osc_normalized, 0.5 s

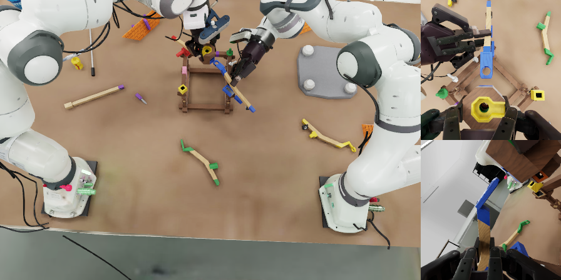R 339 -72 212, -84 51 -17, 43 45 -79, 17. L 425 27 262, -18 -20 -96, -73 69 0, 57. Camera -262 -6 1205, 35 0 -94, 5 -100 2

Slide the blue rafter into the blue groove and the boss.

[0.048, 0.048, -0.002, 0.010, 0.017, 0.003, 1.00, 0.000, 0.000, 0.000, 0.000, 0.000, 0.000, 0.62]
